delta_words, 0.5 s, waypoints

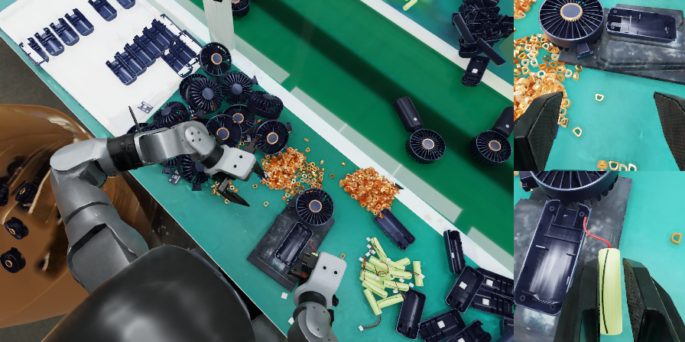R 117 655 32, 20 71 68, 92 10 -38, 15. L -5 608 170, 66 65 -37, -48 -2 -88, 64. Camera 708, 0 95 33, 100 0 0

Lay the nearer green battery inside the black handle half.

R left 17 up 3 away 20 tipaway 1 cw 5 tipleft 1 close 15 L right 0 tipaway 0 open 1
